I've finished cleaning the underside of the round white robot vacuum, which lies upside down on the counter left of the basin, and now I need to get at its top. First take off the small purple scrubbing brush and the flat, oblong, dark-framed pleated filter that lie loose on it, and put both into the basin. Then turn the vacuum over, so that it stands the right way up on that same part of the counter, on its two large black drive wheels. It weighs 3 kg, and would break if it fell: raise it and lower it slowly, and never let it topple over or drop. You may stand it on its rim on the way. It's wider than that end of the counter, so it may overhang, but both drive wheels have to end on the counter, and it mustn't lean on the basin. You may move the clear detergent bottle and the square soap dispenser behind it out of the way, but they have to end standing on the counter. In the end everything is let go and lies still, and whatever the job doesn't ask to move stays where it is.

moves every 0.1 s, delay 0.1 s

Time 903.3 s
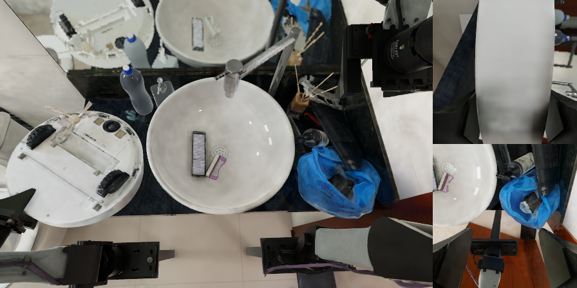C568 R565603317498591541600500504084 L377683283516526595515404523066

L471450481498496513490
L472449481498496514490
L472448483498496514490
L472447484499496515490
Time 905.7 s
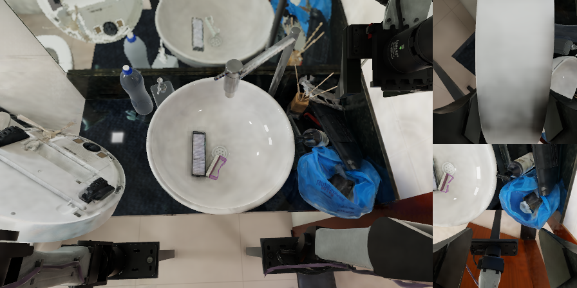C568 R565603317498591541600500504084 L380643274495570572545438564065

L494467520496497523490
L493469521495496522490
L493472524495496521490
L494474525495495521490
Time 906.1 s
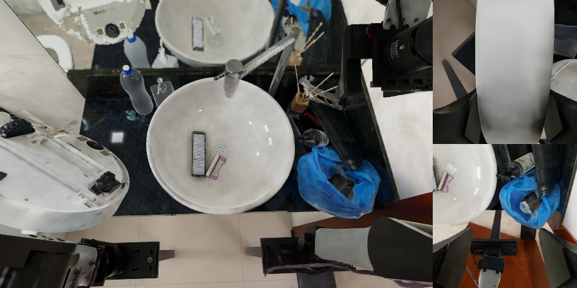C568 R565603317498591541600500504084 L387638279487575565549448570065

L495477525495494520490
L495479527496493519490
L493482528496492518490
L492484529496491517490
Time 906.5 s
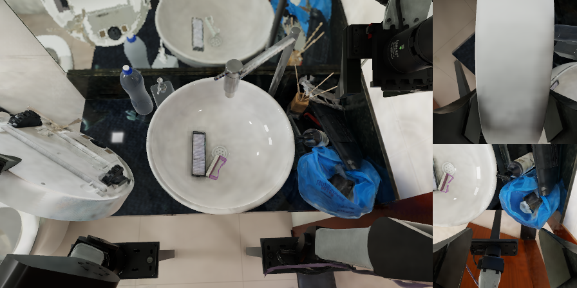C568 R565603317498591541600500504084 L394633286478579558552459575065

L490487529497490515490
L489489529497490514490
L487491528497490512490
L486492527497490511490
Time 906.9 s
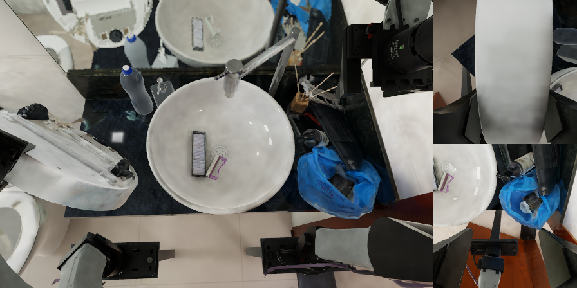C568 R565603317498591541600500504084 L401631293469580551553470579065

L486493526498490510490
L485493525499491510490
L483493523500492509490
L483493521500493508490
